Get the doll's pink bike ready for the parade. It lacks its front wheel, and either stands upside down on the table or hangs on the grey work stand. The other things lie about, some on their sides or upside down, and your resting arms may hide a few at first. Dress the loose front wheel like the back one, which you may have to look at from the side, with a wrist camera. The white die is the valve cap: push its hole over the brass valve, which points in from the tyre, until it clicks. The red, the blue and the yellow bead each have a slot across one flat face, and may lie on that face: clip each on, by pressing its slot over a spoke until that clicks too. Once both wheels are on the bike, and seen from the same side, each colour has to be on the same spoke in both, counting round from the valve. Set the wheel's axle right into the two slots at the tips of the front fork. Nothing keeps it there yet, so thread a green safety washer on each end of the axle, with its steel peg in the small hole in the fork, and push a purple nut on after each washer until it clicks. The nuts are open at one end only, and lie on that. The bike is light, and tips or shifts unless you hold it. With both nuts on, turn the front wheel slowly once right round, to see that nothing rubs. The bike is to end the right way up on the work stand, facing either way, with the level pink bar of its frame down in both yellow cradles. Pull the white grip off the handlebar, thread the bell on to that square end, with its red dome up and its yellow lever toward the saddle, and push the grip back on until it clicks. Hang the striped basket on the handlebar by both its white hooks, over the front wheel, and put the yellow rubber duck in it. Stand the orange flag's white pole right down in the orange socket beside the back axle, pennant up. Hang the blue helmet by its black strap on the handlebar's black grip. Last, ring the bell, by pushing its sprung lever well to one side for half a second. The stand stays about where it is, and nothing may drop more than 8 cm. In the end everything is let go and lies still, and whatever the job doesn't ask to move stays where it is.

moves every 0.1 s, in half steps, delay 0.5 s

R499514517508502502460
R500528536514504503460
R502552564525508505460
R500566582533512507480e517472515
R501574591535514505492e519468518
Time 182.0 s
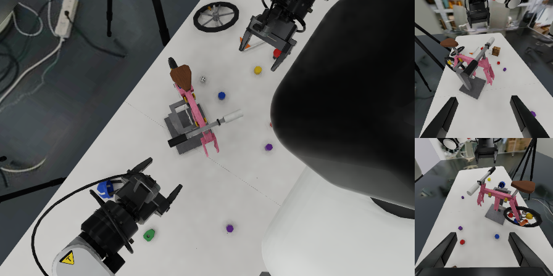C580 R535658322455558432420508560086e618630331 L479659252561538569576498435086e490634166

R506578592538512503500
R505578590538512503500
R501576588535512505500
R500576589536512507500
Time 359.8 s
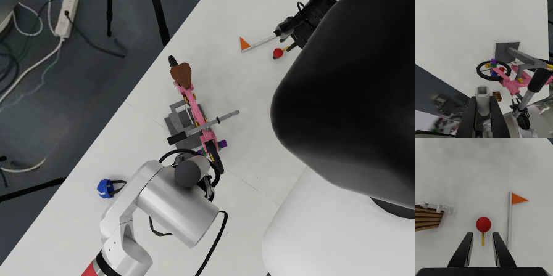C580 R572715363458587473447500585032e603604353 L499657250501599512459489591019e459590185

hold
R495516496500502500519
R489532491500504500519
R481544482498504501510
R479544483
R481536486
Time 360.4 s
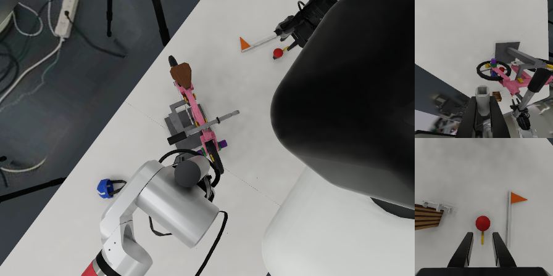C580 R572715363458587474447500585032e603605353 L499657250501599512459489591019e459590185

R482530488
R490516492
R494506494
hold
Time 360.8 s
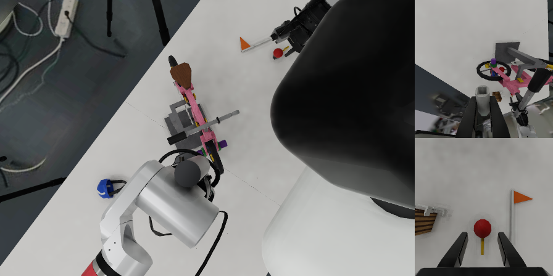C580 R569722362457587475449500586050e601610351 L499657250501599512459489591019e459590185

R498500497
R497500495
R497500495
hold
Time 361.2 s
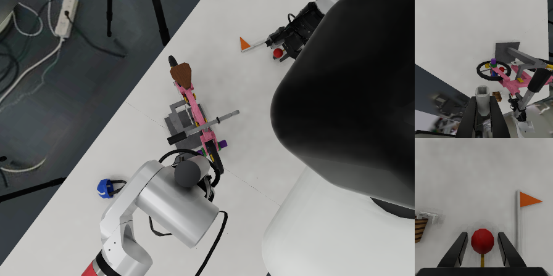C580 R568726361457587475449500586050e599615349 L499657250501599512459489591019e459590185

hold
R500500500500500500460
R500500500500500500460
R500500500500500500465
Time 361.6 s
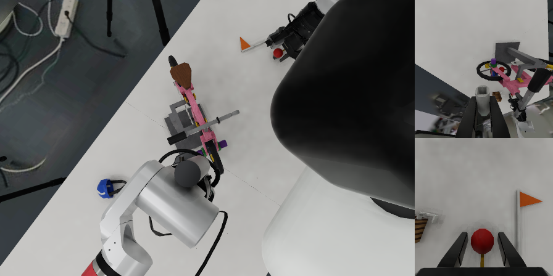C580 R567726360457587475449500586050e599615349 L499657250501599512459489591019e459590185

R500500500500500500468
R500500500500500500468
R500500500500500500468
hold
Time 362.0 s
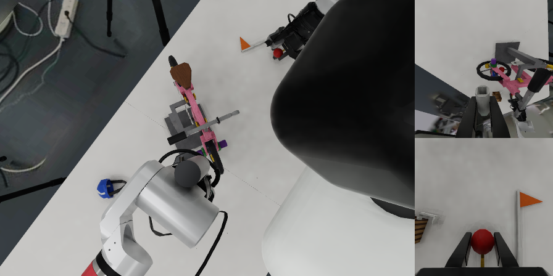C580 R567726360457587475449500586035e599615349 L499657250501599512459489591019e459590185

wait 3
R500478500
R500456500
R502422506512500507490
R502400503523498513490
R501382497530500516490
R498376489533500517490
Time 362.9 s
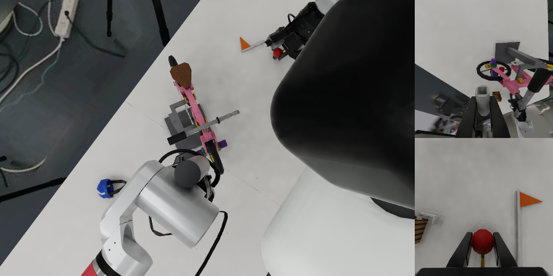C580 R567725360457586474450500586033e600613350 L499657250501599512459489591019e459590185

R493396478526498509490
R491418472518498502490
R487430466514496500490
R487436466512494497490
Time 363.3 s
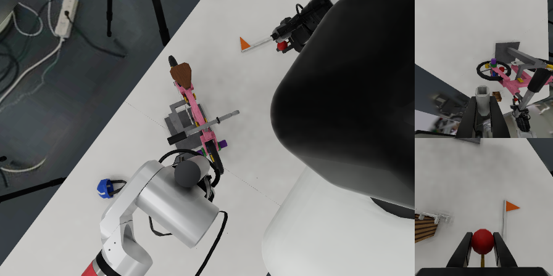C580 R567705360450585487449483584033e610593353 L499657250501599512459489591019e459590185

R482438459510490493490
R477438455506486491490
R474442450502482489490
R467444450502478489490
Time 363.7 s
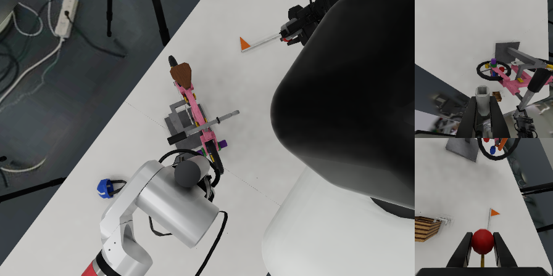C580 R564688356446584499448468579033e618576350 L499657250501599512459489591019e459590185

R468450445500474486490
R472456440498470482490
R460456423493454478490
R449452406489438476490
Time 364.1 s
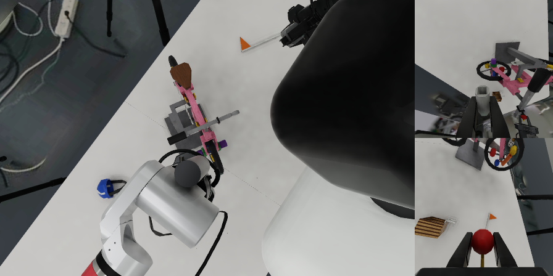C580 R560674346451587499438466570033e613561348 L499657250501599512459489591019e459590185

R441458397487430477490
R440466396487426480490
R435480396484424484490
R434490395480426485490
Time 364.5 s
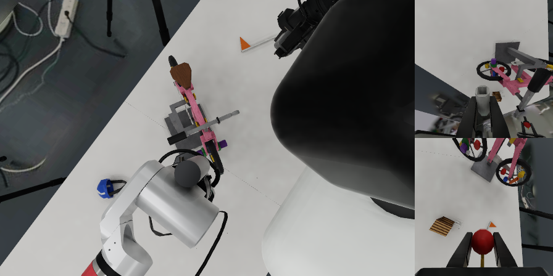C580 R553665335461591489423474557033e602550347 L499657250501599512459489591019e459590185

R439500399481432486490e368540483
R445506407483440489490e371542469
R460506430487456492490
R472506451491470494490
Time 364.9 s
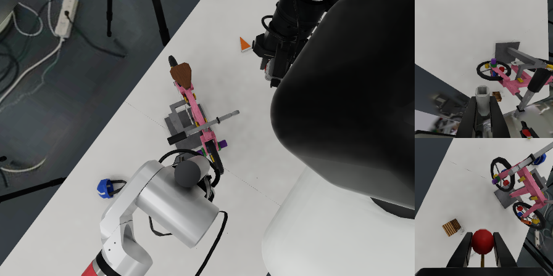C580 R540657312492593465400493506033e578546344 L499657250501599512459489591019e459590185

R486504476496484498490
R494502492
hold
hold
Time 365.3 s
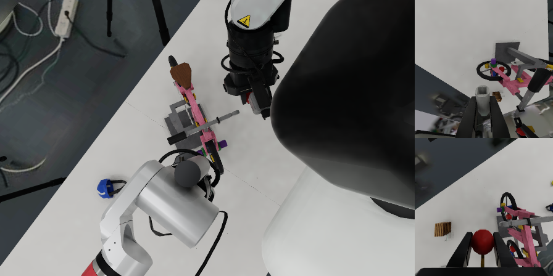C580 R529657294516588455406500465033e557553342 L499657250501599512459489591019e459590185

R494502494497502499490
R487506492496506498490
R486506493
R486502493
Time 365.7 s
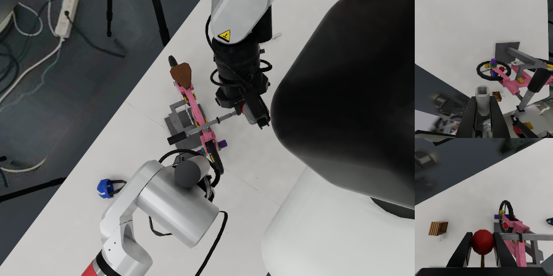C580 R527657291520587455409500459033e551556339 L499657250501599512459489591019e459590185

R486500493
R486500493e496516505
R489500495e500514507
hold
hold
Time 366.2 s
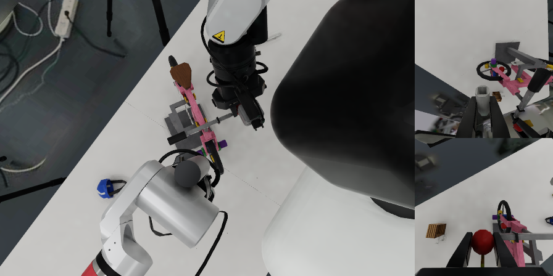C580 R524658289520586453408500461033e550558339 L499657250501599512459489591019e459590185

hold
R491500497
R481500493
R475500488
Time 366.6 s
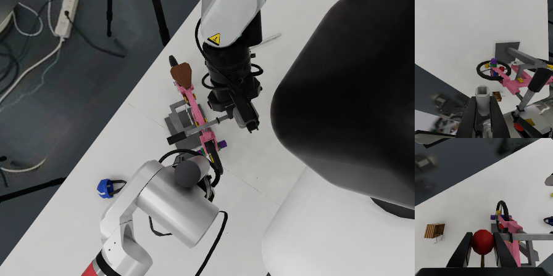C580 R523658288520586453408500461033e549559340 L499657250501599512459489591019e459590185

R474500486
R472500487499502498490e486520497
R471502486e487524499
R475502488
R482500491
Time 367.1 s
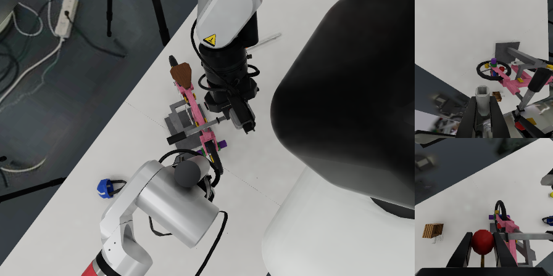C580 R520658288520586453408500461033e548560339 L499657250501599512459489591019e459590185

R492500496
hold
hold
hold
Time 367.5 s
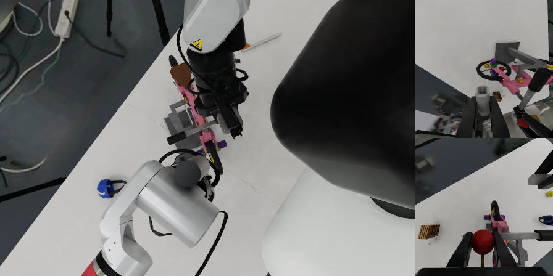C580 R514658285520586453407500462033e545563338 L499657250501599512459489591019e459590185

R499500498500500500514
R499500498500500500511
R500500500500500500508
hold
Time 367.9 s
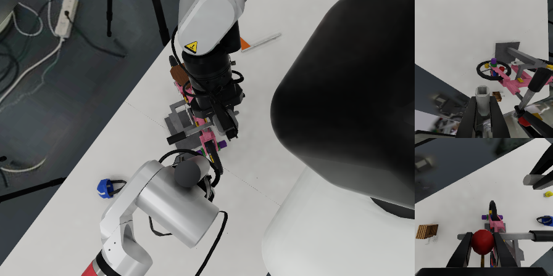C580 R513658284520586453407500462033e544564337 L499657250501599512459489591019e459590185

hold
hold
hold
hold
R497484509
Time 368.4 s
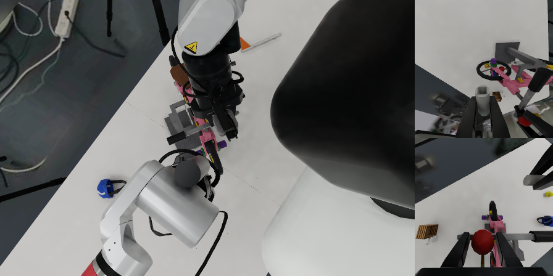C580 R513658284520586453407500462043e544563337 L499657250501599512459489591019e459590185

R492466520
R504452531501510504500
R524450537502518506500
R566468540506536508500
R592484540508552512500
R592506537503564515500e655474545
R571522534499572520500e644494531
R544542526489576519500
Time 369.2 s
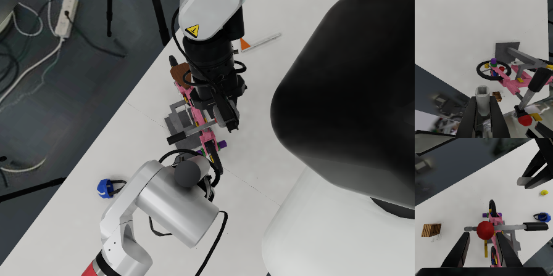C580 R514651288517586452406499466043e551559340 L499657250501599512459489591019e459590185

R519554521483576521500
R497560517480564516500
R489562509477552513500
R473562506476546514500
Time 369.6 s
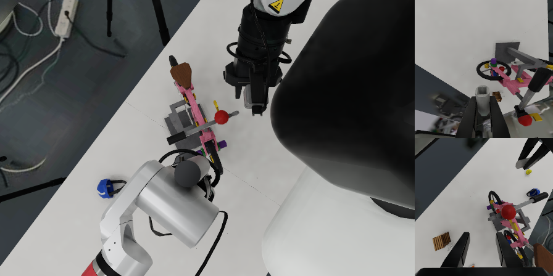C580 R531651298484588455402489514043e576553349 L499657250501599512459489591019e459590185

R468564502473542513500
R443572497470542516500
R425582492467540515500
R420576489470532513500
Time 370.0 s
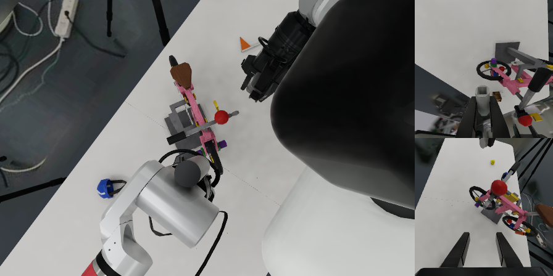C580 R530660301453578458419481556043e584558352 L499657250501599512459489591019e459590185

R423568489475526512500
R440548490482518509500
R460534491487512506500
R481516496493506504500
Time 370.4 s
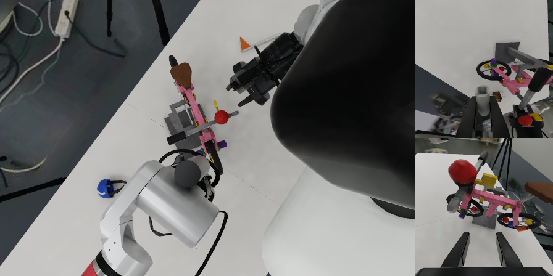C580 R517676302430561463447489584043e576582356 L499657250501599512459489591019e459590185

R495504496
hold
hold
hold
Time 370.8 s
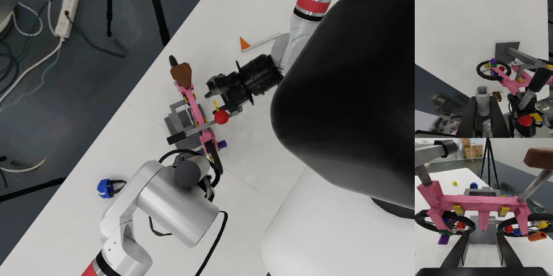C580 R506686301421552466460498592043e568599353 L499657250501599512459489591019e459590185

R484508491499500498495
R473520485501500497495
R464524483
R462526482
R466524485e493530486
R472518487e502528489
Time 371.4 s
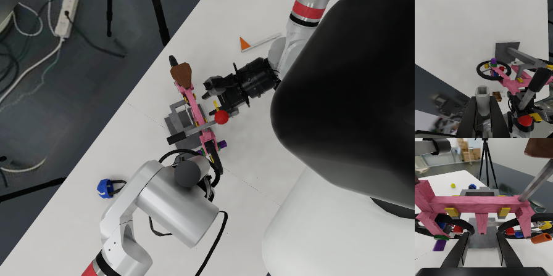C580 R503688300420550467461500592041e566603351 L499657250501599512459489591019e459590185

R485510496
R494504499
hold
hold
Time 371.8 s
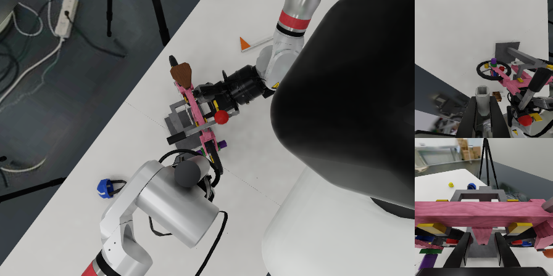C580 R496692297421551467461499592039e562606348 L499657250501599512459489591019e459590185

hold
R500500500500500500461
R500500500500500500462
R500500500500500500476
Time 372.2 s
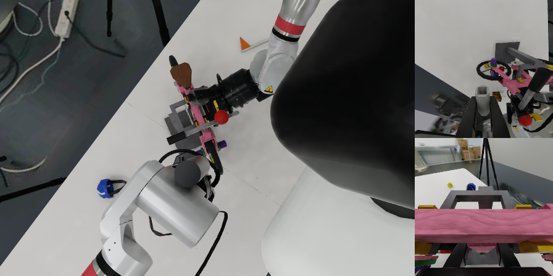C580 R494694296421551467461500592039e562609347 L499657250501599512459489591019e459590185

R500500500500500500480
R500500500500500500480
R500500500500500500480
hold
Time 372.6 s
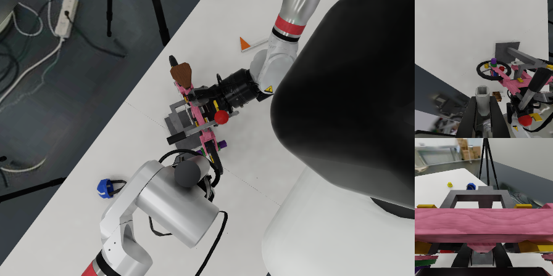C580 R494694296421551467461500592023e562610347 L499657250501599512459489591019e459590185

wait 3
L496488522508508504490
L490478543516514509490
L482460582530526516490
L478448604539534519490
L479438615543538522490
L479438613542538523490
L482436613542540523490
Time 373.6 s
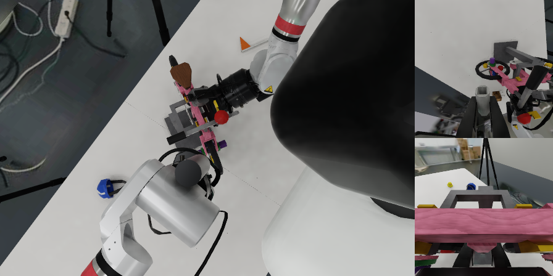C580 R494694296421551467461500592022e562610347 L498655254499599517464484592019e459589186

L485434614544540523490
L492428611546542529490
L499426607546544532490
L512420600548548535490
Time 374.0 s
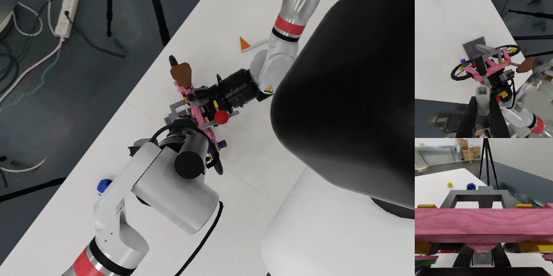C580 R494694296421551467461500592022e562610347 L493644276493589546494454588019e458588191

L518416596550548539490
L530414584551550543490
L536418575549548544490
L543426560547546545490
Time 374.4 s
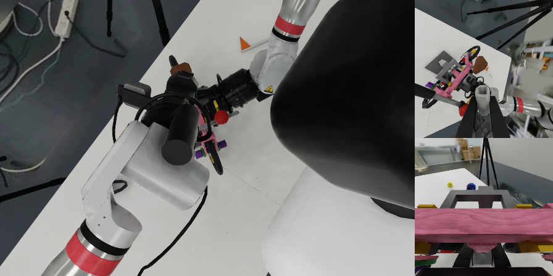C580 R494694296421551467461500592022e562610347 L491630299496567574533431565019e458589197

L549432551546546547490
L556440540547546548490
L560442532547544548490e504470531
L565452519545542549490
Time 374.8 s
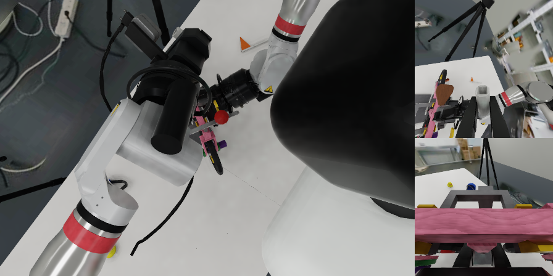C580 R494694296421551467461500592022e562610347 L497613317511537592571432519019e458589203

L569456509546542551490
L570468501547544553490
L570476497547542553490
L570490489546542554490
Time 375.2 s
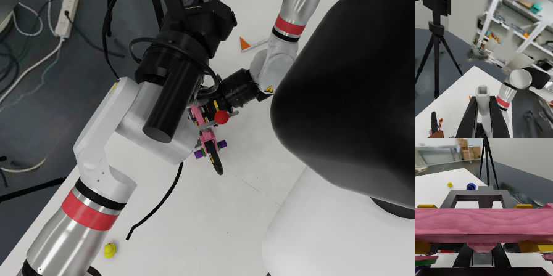C580 R494694296421551467461500592022e562610347 L506601325531514594588459477018e458585208

L570496482546544554490
L565508475546542551490
L565516471546542551490e511502531
L562528466546544551490
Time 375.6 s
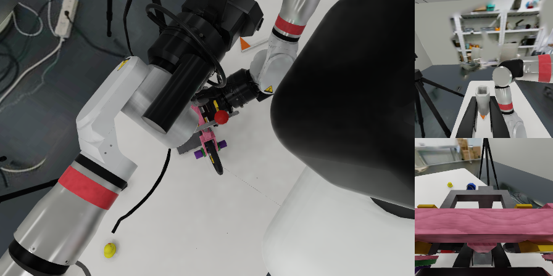C580 R494694296421551467461500592022e562610347 L522592326560498580579513441018e461574216

L559530463548546550490
L551542461545546549490
L545550460545546549490
L535560459545546549490e512512528
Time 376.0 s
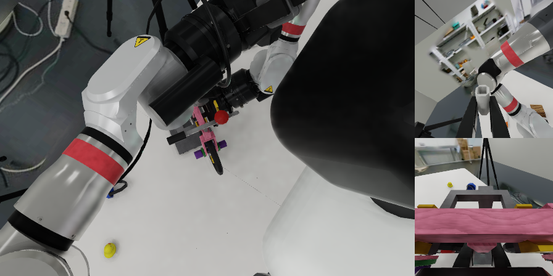C580 R494694296421551467461500592022e562610347 L536593321582503557544561434018e464569223

L531564460542548549490e512516528
L520568462541550547490
L513574462541552547490
L502582463541552550490
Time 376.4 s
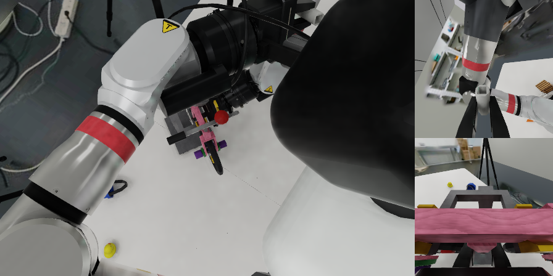C580 R494694296421551467461500592022e562610347 L547601313593520531496589454018e467569229

L497584463539552548490e515508526
L489584469535554549490e516514528
L486584471534556547490
L474582479532558548490
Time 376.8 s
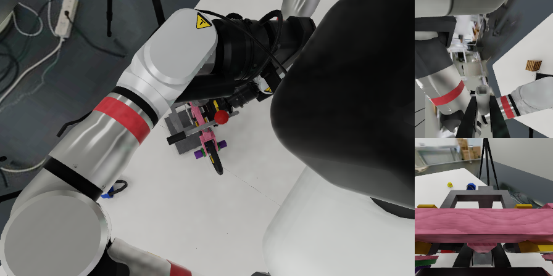C580 R494694296421551467461500592022e562610347 L551614305589544510457589488018e469570234

L465584480528558553490
L458584487527558554490e524512529
L453582488526558553490e519524525
L460574491523552545490
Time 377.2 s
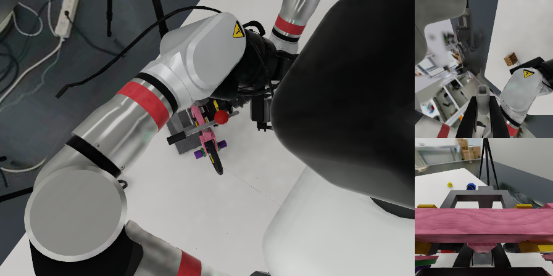C580 R494694296421551467461500592022e562610347 L549634298565576495431562539018e474571241

L459570489520550544490
L468552492513538534490e513522516
L478536493508526523490e500536507
L495516496504510509490
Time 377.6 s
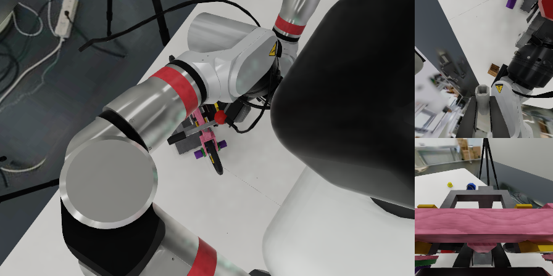C580 R494694296421551467461500592022e562610347 L540651295528596493440523576018e479570247

L502504499
hold
hold
hold
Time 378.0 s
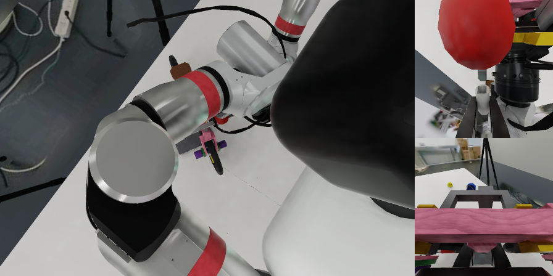C580 R494694296421551467461500592022e562610347 L533662294503600499459502591018e482573250

hold
L489496495500500500506
L482494491497498499500
L480496492e479522483
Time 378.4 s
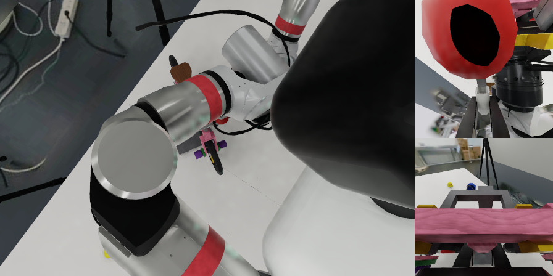C580 R494694296421551467461500592022e562610347 L533663293500600500462500592018e481575250

L484498491e477530484
L486500490
L484500491
L484502491
L486504493e487520487
L488504493e487522487
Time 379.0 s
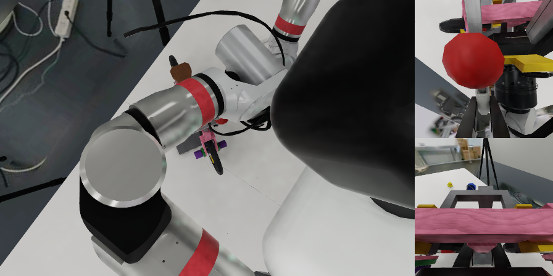C580 R494694296421551467461500592022e562610347 L529662292500600499461501592019e479576248

L491502494
L490502492
L490502492
L491502494
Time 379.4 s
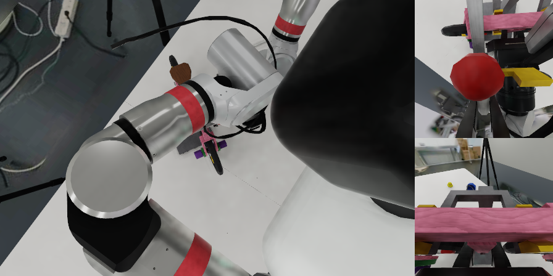C580 R494694296421551467461500592022e562610347 L526662290500600499461501592019e476578245

L491502494
L492502496
L492502496
L491502494
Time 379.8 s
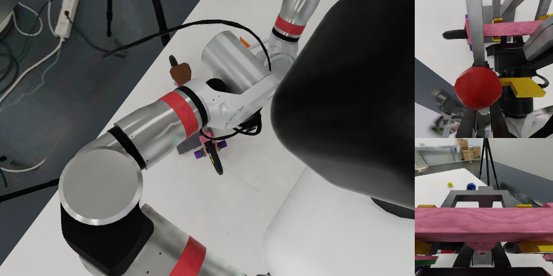C580 R494694296421551467461500592022e562610347 L525662290500600499461501592019e475580244

L491502494
L491504494
L491504494
L491504494
